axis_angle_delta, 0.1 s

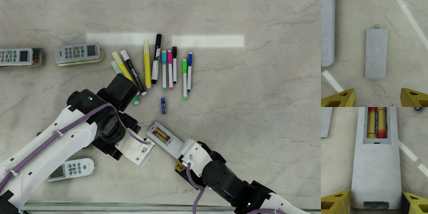R 186 -58 13, 48 57 -67, 77 -64 0, 44. L 217 95 55, -21 -21 -95, -82 57 5, 40. Camera 151 -1 847, 20 1 -98, 0 -100 -1

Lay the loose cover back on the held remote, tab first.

right position: 0.0 0.0 0.0; gripper: 3.4
left position: -0.2 -0.3 -1.1; rotation: -0.71 -0.02 -0.71 5.1; gripper: 4.0
